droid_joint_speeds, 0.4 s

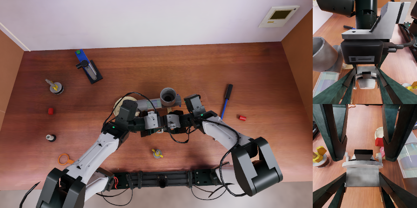R joints 21 88 40 -17 -47 -68, 237 -26 86, 1 79 -62, 99 10 14, 54. L joints -28 77 36 -6 44 42, 231 -3 143, 13 -85 -51, -99 -9 -9, 42. Camera 37 15 903, 35 0 -94, -4 -100 -1

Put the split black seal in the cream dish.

[0.00, 0.00, 0.00, 0.00, 0.00, 0.00, 0.53, 0.01, 0.03, 0.01, -0.04, -0.02, 0.01, 0.54]
